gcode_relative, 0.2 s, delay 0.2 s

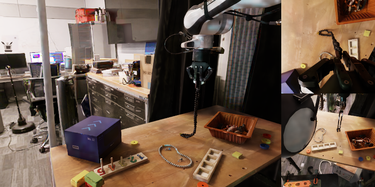R 546 -284 280, 2 1 -100, -100 0 -2, 10. Camera 128 478 466, 70 -67 -25, -69 -72 -3

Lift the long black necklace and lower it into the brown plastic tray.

G91 G1 X-2.8 Y-5.9 Z35.3 A0.1 B-0.1 C0.2 S0.3
